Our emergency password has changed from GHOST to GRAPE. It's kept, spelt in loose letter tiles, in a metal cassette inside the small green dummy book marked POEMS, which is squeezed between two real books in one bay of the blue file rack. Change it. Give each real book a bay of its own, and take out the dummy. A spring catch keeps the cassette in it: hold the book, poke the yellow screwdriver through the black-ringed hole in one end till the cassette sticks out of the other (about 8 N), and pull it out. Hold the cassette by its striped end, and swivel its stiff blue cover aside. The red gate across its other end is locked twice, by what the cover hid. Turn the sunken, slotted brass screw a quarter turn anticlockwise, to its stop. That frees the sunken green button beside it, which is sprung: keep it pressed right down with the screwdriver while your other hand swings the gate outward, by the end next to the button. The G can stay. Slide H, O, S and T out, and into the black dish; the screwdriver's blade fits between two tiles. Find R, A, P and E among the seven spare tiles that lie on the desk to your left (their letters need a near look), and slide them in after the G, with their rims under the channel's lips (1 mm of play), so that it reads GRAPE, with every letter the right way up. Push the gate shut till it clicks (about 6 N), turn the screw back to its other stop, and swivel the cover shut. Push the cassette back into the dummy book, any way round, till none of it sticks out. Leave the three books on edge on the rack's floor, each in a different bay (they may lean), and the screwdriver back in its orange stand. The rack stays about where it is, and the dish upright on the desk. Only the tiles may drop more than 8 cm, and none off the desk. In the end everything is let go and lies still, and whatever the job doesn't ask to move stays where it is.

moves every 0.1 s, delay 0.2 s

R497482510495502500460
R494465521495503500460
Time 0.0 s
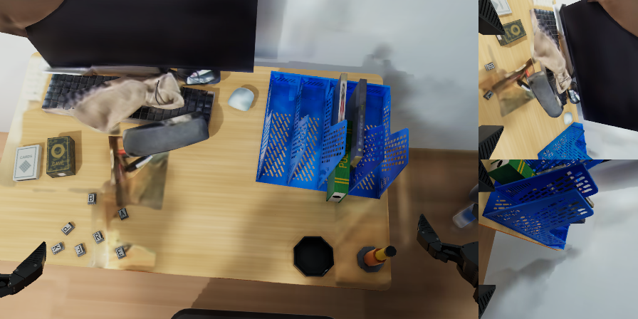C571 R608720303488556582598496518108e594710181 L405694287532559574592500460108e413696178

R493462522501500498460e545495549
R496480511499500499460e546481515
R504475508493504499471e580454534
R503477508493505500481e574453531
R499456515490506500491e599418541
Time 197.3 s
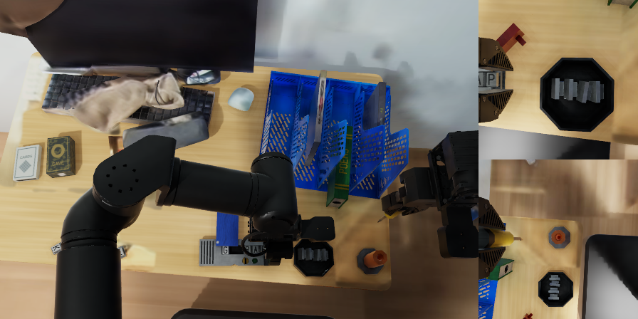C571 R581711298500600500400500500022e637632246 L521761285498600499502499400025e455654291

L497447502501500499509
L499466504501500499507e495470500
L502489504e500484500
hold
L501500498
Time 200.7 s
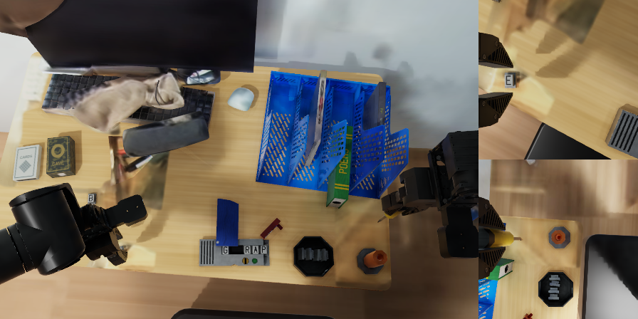C571 R581711298500600500400500500022e637632246 L431752285500600500538500408033e384642239

L500503500e500500502
L499510500e502500505
L497519500e503502510
L497526500499498501500e504504514
L498528499e505507516
L499525498e504507513
L500517497499499500500e503505508
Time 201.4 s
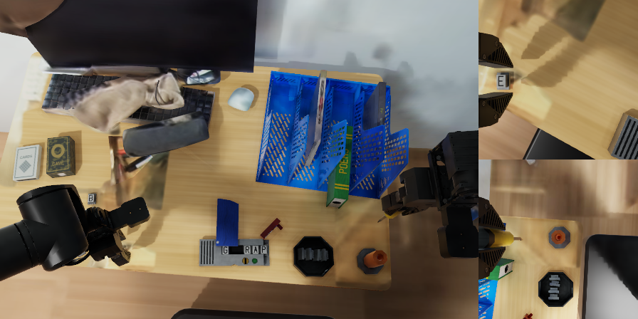C571 R581711298500600500400500500022e637632246 L431761286500600500539500408033e385643243

L500508499e501502503
L499502501
hold
hold
hold
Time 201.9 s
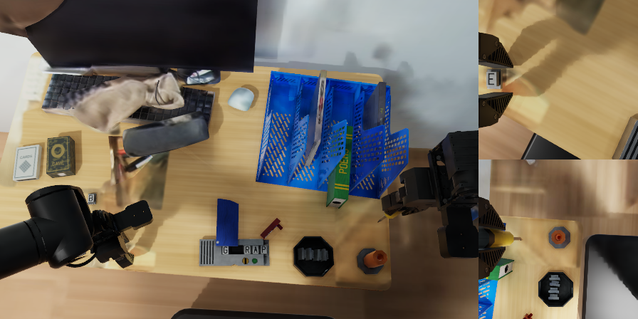C571 R581711298500600500400500500022e637632246 L431765285500600499540499408033e386645245

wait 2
L499500500501500500467
L499500500501500500467
L501500499500500500477
L501500499499500500482
L501501499499500500482
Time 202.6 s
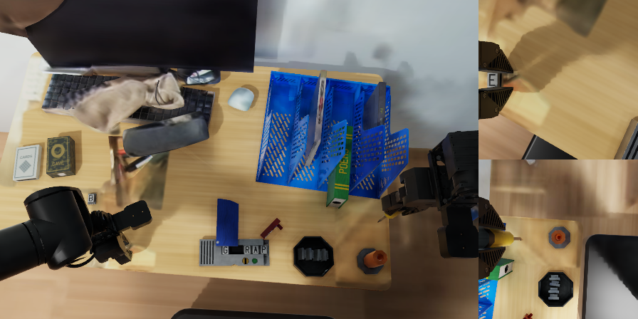C571 R581711298500600500400500500022e637632246 L431765285500600501540500408019e386645244

L500501500500500500482
L500485500
L500470500
L503463502
L504463502
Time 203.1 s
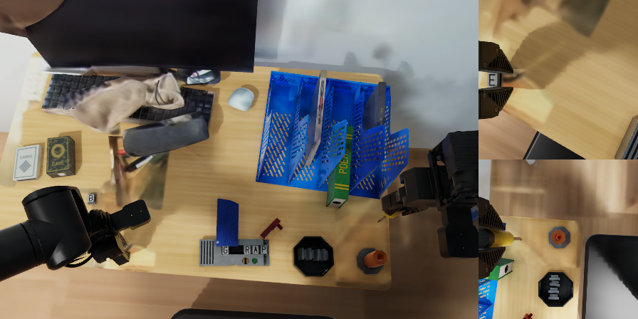C571 R581711298500600500400500500022e637632246 L430760285499600499540499409019e385645242

L504478502
L503493502
hold
hold
hold
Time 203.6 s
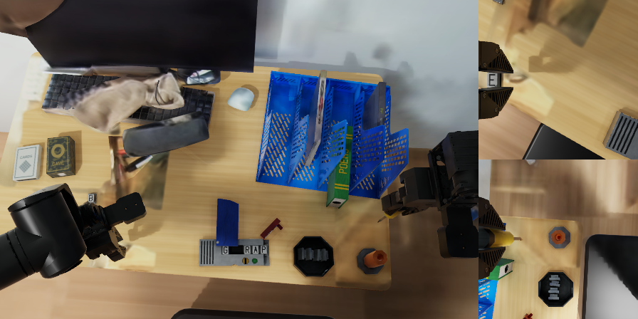C571 R581711298500600500400500500022e637632246 L431750285500600500540500408019e383646237

hold
L498499501e501497502
L493496507500500503490e502491508
L486493515501500507490e506483519
L485489524503501509490e511476528
L489486531503502511490e516472536
L501484538504504511490e524472545
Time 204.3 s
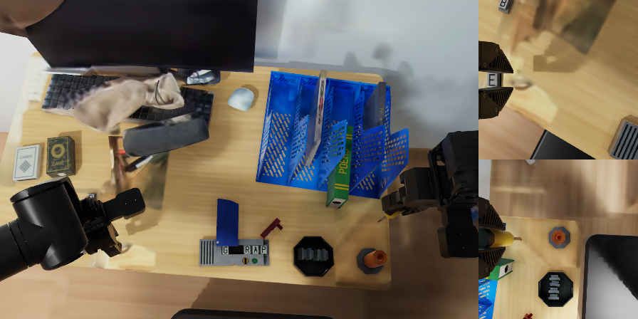C571 R581711298500600500400500500022e637632246 L427748290492600501540504408019e387641244

L518485540504506509490e533476551
L538488539504508507490e541482554
L560494535503510504490e550490557
L582500524502511500490e557500555
L598505509500512497490e561509550
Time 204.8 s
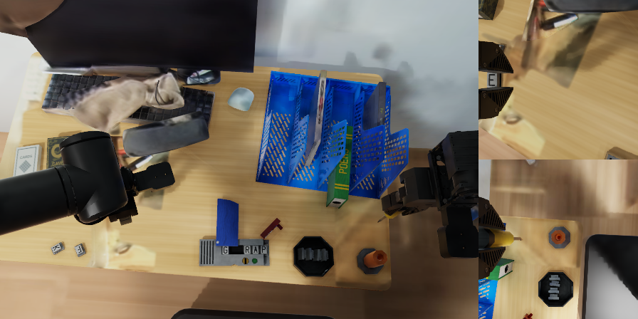C571 R581711298500600500400500500022e637632246 L441741308478597510527516405019e405631267

L609508493498512494490e564517544
L612508477496512492490e563523535
L607506464494511491490e560525526
L596502457493509491490e553525518
L579499458493507492490e544522511
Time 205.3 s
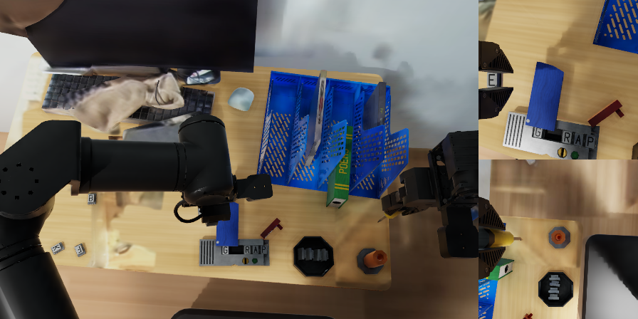C571 R581711298500600500400500500022e637632246 L494744301490599508508509401019e434636287

L559497465494505493490e532517506
L535498478496502495490e518511503
L514499492e507505501
L504500499
L502500500
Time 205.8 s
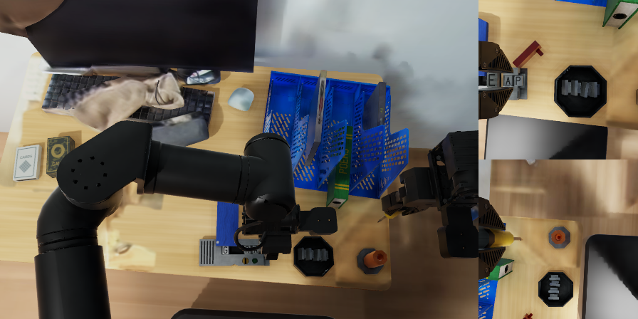C571 R581711298500600500400500500022e637632246 L519743285500600500501500400019e451645291

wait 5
L506512501e507508501
L516541502e520526501
L520563499e528541499
L513555494e523536497
L505526494e511517498
